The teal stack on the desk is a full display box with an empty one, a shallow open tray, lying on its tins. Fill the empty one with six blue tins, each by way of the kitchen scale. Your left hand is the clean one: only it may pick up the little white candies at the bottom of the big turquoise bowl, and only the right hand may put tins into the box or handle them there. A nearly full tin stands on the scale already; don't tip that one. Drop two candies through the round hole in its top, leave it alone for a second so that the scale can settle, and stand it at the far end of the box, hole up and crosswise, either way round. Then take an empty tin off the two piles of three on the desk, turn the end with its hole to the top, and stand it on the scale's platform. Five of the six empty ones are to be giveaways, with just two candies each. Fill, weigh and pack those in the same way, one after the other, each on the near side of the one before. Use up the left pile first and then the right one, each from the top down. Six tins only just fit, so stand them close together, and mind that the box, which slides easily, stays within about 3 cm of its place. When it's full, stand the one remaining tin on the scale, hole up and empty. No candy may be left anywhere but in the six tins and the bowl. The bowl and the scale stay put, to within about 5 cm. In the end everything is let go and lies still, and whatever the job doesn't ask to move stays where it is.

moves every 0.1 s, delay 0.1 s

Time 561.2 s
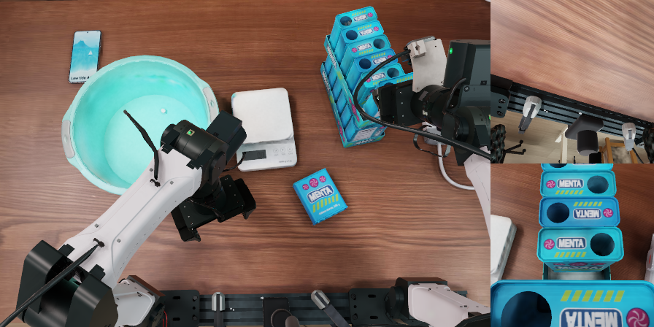C573 R567665342482575563596499528079 L490691282517594470590498544088

R500510507498500500490
R500509506
R500506504
R500503505
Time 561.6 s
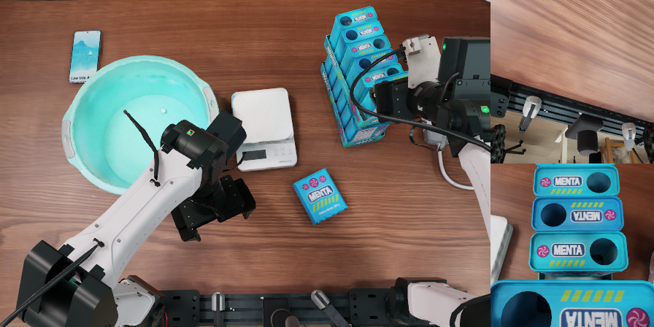C573 R567669344482577562596499528079 L490691282517594470590498544088

R500502506
R500504507
R500503504
R500501502
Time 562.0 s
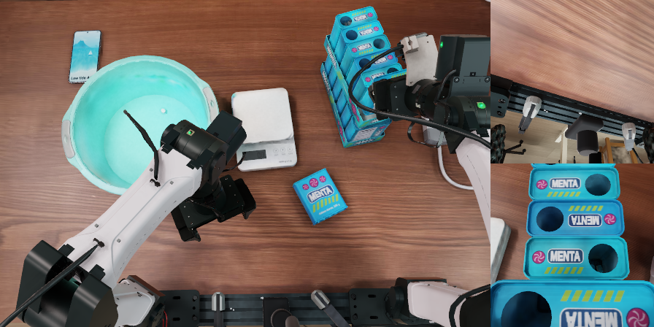C573 R567670346482577562596500528079 L490691282517594470590498544088

R500499502
hold
hold
hold
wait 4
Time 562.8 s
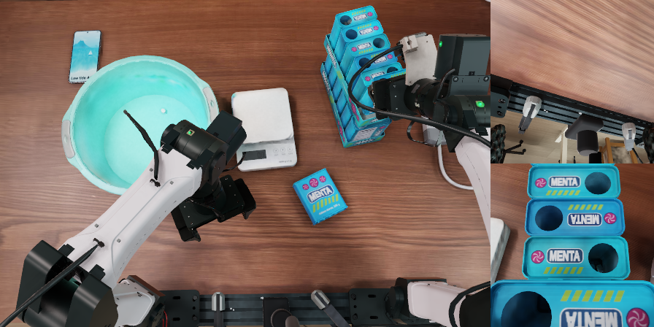C573 R567670346482577562596499528079 L490691282517594470590498544088

hold
R499504499
R499509498
R499515497
R500516496
R500514496
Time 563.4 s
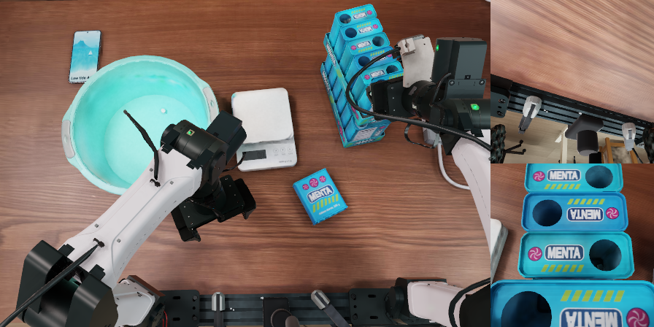C573 R566674347482576563596499528079 L490691282517594470590498544088

R500511496499500499490
R500511496
R500511496
R500511497
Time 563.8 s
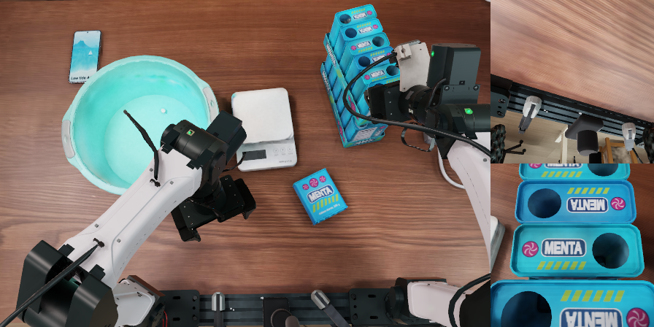C573 R566677347482576563596499528079 L490691282517594470590498544088

R500511497
R500510497
R500508497
R500506497
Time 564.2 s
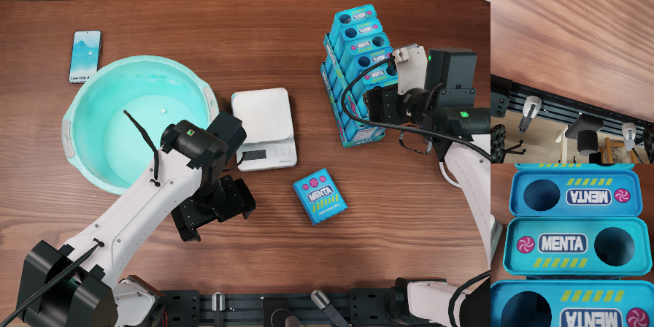C573 R566679347483576563596498528079 L490691282517594470590498544088

R500505497
R500504497
R500504497
R500503497
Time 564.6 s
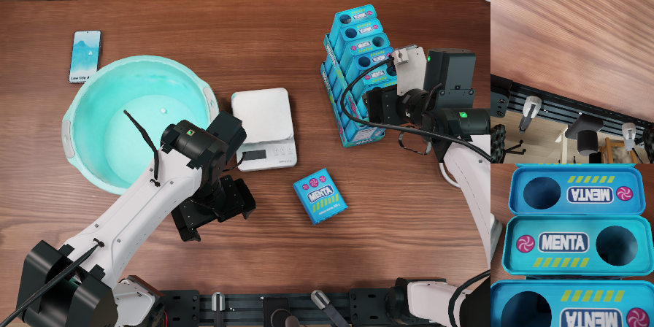C573 R566679347483576563596498528079 L490691282517594470590498544088

R501503498
hold
hold
hold
R500500499499500500514
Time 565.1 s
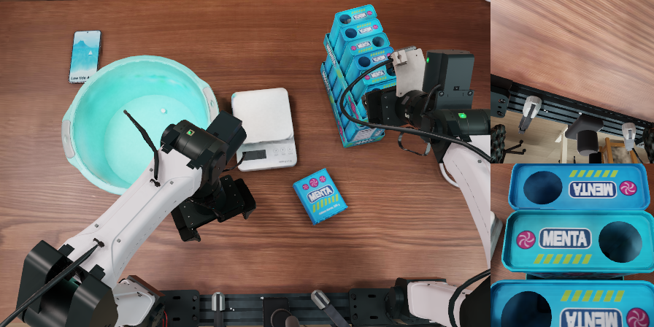C573 R566680346483576562596499529079 L490691282517594470590498544088

R500500499499500500511
R500500499499500500510
R500499500
hold
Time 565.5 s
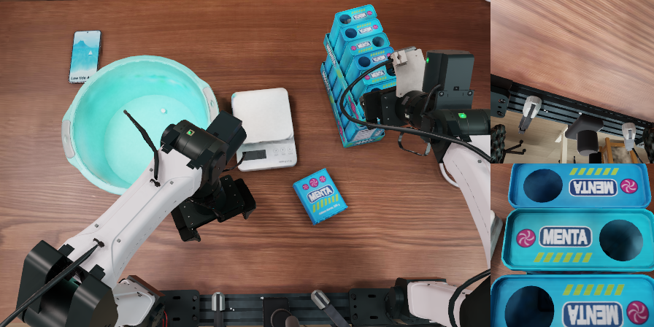C573 R566680346483577562596499529087 L490691282517594470590498544088

R500498501
R502482502502500500500 L507493501
R503467502504499500500 L513486502499500499500
R503458505507499500500 L516482504
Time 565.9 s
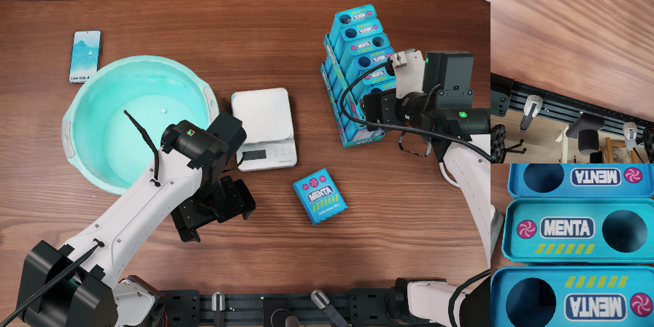C573 R566679345483578559596500529087 L490689281516594468590500543088

R503455504508499501500 L529485514502499497500
R502456500506499501500 L538490518501498497500
R502455499505499501500 L543493519501498497500
R509466493505500501500 L545497519500498498500
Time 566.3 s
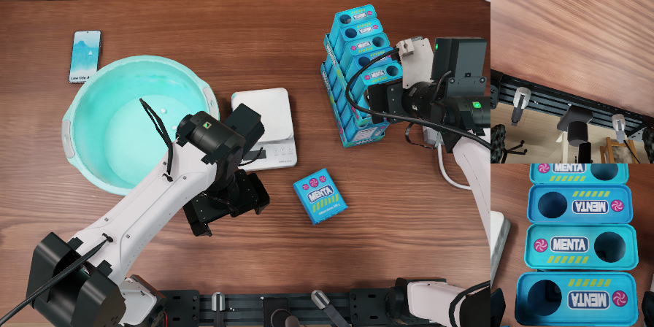C573 R566669345482578560596499529087 L498686285516594470591498542088

R516479487503500501500 L547501520500498498500
R520490481501500501500 L547504520500498498500
R524493480 L546507519500497498500
R528496479503498500500 L547509518500497498500
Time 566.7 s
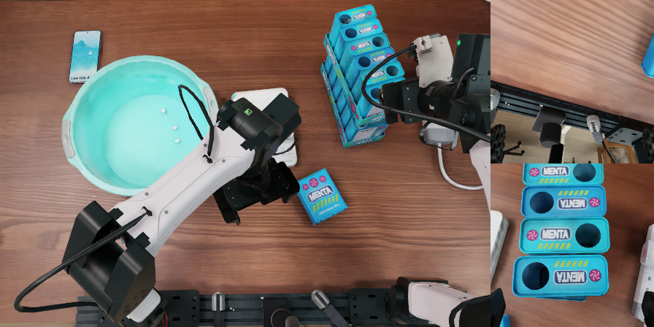C573 R572666341484578560596499527087 L511688290516594471591498542088

R530499477502498500500 L546510518500498498500
R517498484502497500500 L546513517
R505497490502496500500 L546515517
R498497494502496501500 L545516517499498498500
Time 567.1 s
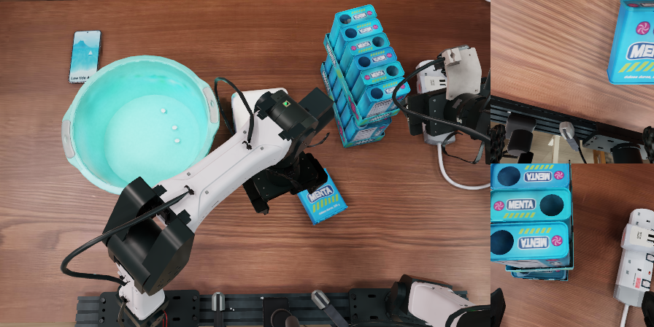C573 R580666337485578561596498526087 L524692296515595471591498542088

R499497494502497501500 L543520517499498498500
R500497494502498501500 L541522517500498497500
R500497495 L537523516
R499497496 L528516511
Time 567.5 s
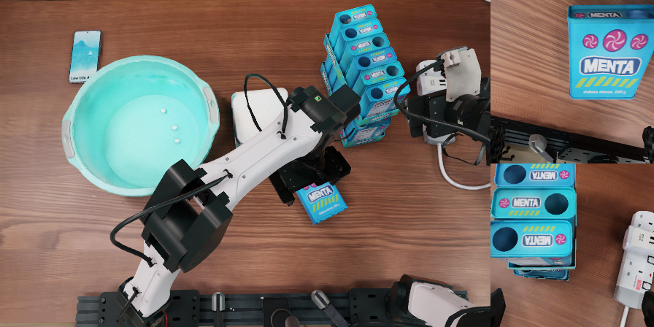C573 R580665336483577561596498529087 L535700301516595472590498543088

R499499498 L522516508
L520516507
L519517507
L517517505
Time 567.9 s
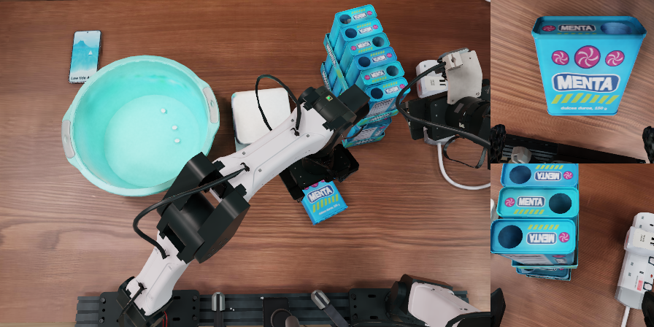C573 R580665335483577561596499529087 L538704303516595472590497544088

L513514502
L510511500
L507511498498500499500
L503513495497500501500
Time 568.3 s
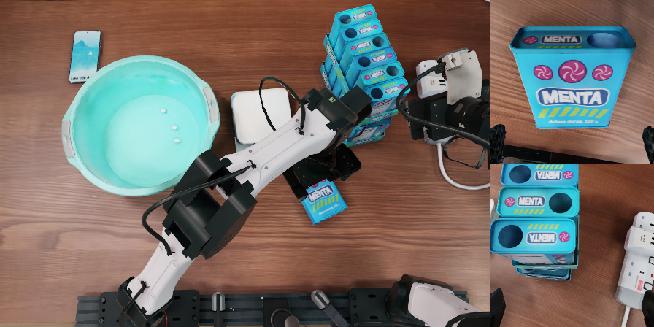C573 R580665335482577561596499529087 L540706305518595474590495544088

L502516493496500501500
L501517492496500502500
L501515493496500501500
L503513494496500501500
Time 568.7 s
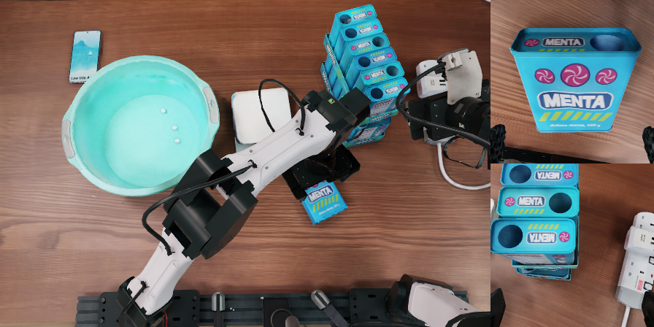C573 R580665335482577561596499529087 L540707304517595473590497544088

L503512495497500501500
L504511495497500500500
L504511495497500501500
L503511495497500501500
L503509496
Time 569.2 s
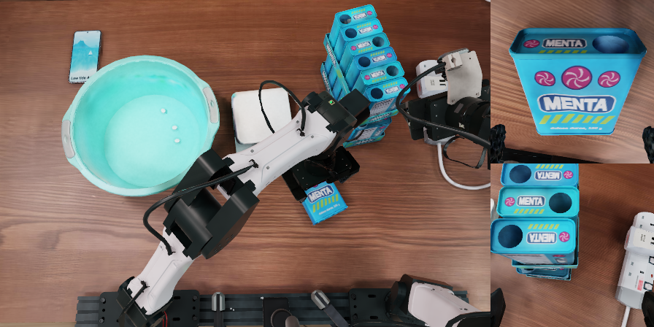C573 R580665335482577561596499529087 L540709303516594471590498544088

L502504498
L502501500
hold
hold
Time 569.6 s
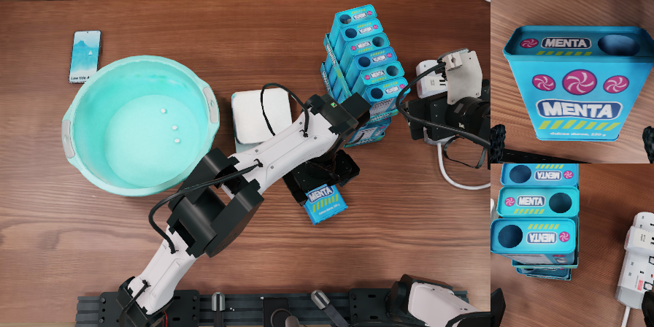C573 R580665335482577561596499529087 L540711303516594470590499544088

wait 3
L501503501
L502508500499499500500
L501512499498499502500
L500515497497499503500
